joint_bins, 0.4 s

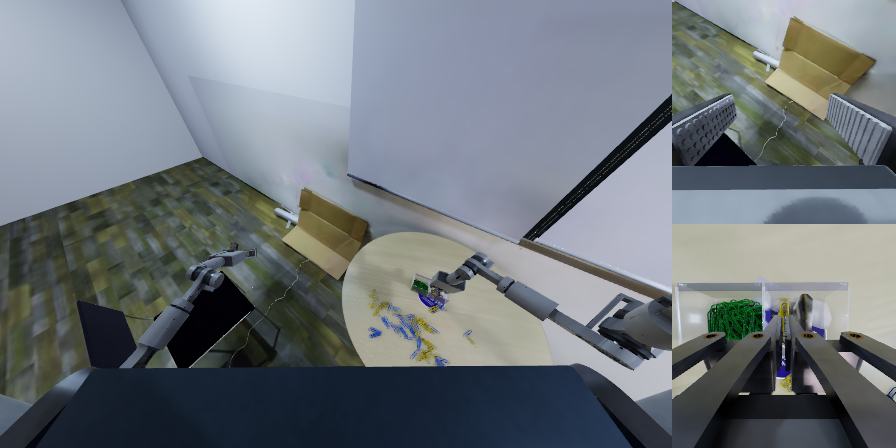R joints -88 68 73 -91 20 67 61, 475 -473 61, 30 -17 -94, -47 -88 1, 2. L joints 74 103 -93 -80 8 42 -19, 615 426 184, 76 -3 -65, -1 -100 3, 81. Torso joints 307. Base. Camera 59 -2 904, 71 0 -70, 0 -100 -1

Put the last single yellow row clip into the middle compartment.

129 133 126 140 125 119 126 2 128 128 128 128 128 128 128 255 128 128 128 128
